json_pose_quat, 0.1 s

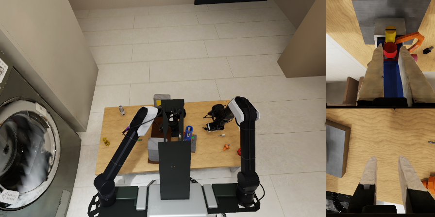R 353 -259 350, 12 17 -98, 11 -98 -15, 25. L 324 -45 375, -7 -29 -96, 98 -21 -1, 21. Camera -189 39 1439, 56 1 -83, -3 -100 -3
{"right": {"position": [0.353, -0.259, 0.350], "rotation": [0.080, -0.994, -0.050, -0.062], "gripper": 0.025}, "left": {"position": [0.324, -0.045, 0.375], "rotation": [0.090, 0.769, 0.621, -0.119], "gripper": 0.021}}

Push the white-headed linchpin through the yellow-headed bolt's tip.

{"right": {"position": [0.357, -0.280, 0.347], "rotation": [0.061, -0.978, -0.190, -0.062]}, "left": {"rotation": [0.089, 0.769, 0.621, -0.119], "gripper": 0.020}}
